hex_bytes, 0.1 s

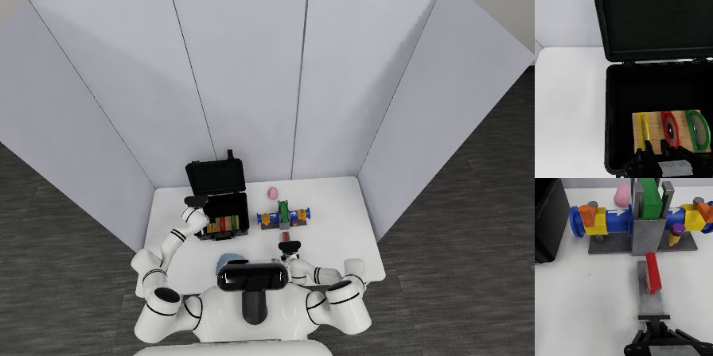R 83 1352 448, -5 86 50, 100 0 10, 14. L -307 1227 569, -5 93 37, 99 0 14, 19. Camera 1376, -1 83 56, 100 2 0

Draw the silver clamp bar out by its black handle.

7E880981F800800800FFF800800800800800800AD6
